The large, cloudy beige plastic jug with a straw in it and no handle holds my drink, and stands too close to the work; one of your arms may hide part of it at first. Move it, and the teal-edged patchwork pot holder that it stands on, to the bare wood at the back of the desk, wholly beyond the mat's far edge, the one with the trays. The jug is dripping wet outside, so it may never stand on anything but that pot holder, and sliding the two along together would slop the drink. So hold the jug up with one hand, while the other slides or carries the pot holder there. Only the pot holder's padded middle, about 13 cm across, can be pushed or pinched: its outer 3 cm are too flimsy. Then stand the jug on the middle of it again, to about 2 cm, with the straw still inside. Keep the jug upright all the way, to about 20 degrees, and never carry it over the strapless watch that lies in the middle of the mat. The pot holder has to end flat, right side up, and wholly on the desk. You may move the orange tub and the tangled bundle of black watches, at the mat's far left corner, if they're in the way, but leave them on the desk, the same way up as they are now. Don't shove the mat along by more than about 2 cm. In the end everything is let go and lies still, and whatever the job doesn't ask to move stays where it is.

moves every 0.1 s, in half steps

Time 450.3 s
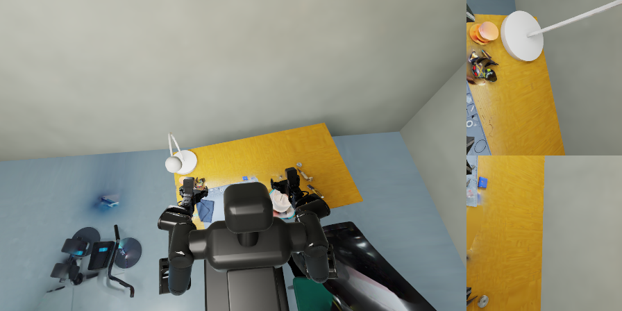C561 R555803392480556581597500524108e584798278 L443809381505560580600501493107e434799265

R514502497494502500500 L524502499
R530504496488504501500 L548504499498502500500
R550498497480510499500 L588506497498506498500
R564498496472514500500 L606504498498508498500e517510521
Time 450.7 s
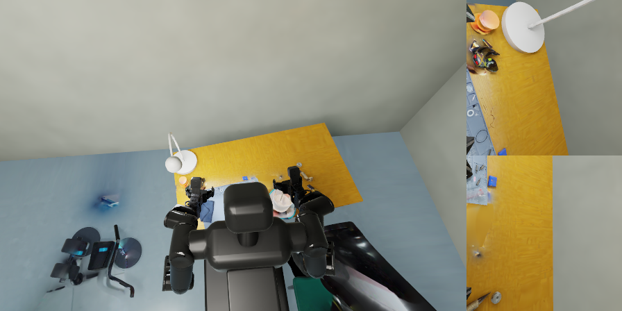C561 R559805390482563576598502521108e586799283 L454810381505561579600502492107e437800267

R592502493464518496495e641452592 L624506495498510494495e519510525
R615500487454520499495e683414578 L616506497498508498495
R639494484448524499494e706376564 L624506495496510496484
R659496479440528497500e709346554 L626506495496510496487
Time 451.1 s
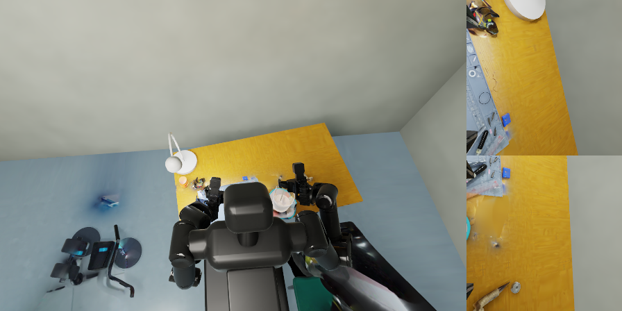C561 R568807389486574565599505516102e605790292 L477812380510563577599500487096e444802272

R667504472436532496500e689332543 L624506495498508496479e532510532
R659512471438530494500e650334531 L626508495498510496486e526508535
R628526467448526493500e599366520 L618510495498510498480
R588538465460518494500 L622506495498508498486
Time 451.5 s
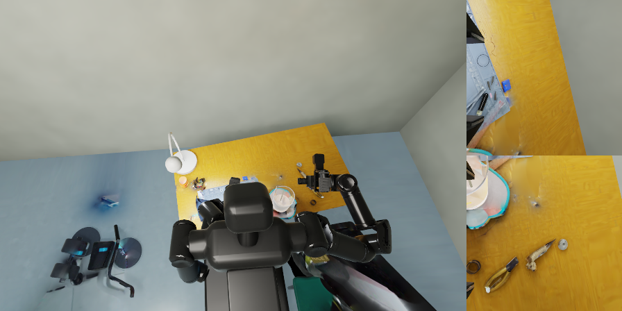C561 R593810383496593536600505497101e630765297 L501813379514564575598498482073e452804279

R556552455462514498494 L624506495496508498480
R548556455464514498494 L624506495496510496486e520504563
R531558454464514498493e525436519 L618506497498510498480
R522552457464514498500e526426533 L614508497498508500486
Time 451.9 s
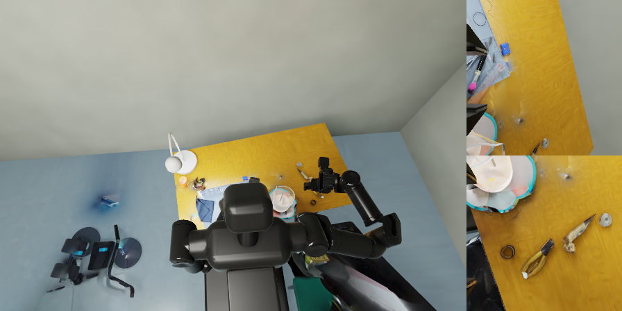C561 R601820375499599511599503485095e634754300 L525815378520566573597495478050e457804290

R516540465472510498500 L616508495498508500487
R510532473480506499500 L610508498498508500493
R503516488492504500500 L586504499500508502500
R502504498 L560502503502506502500
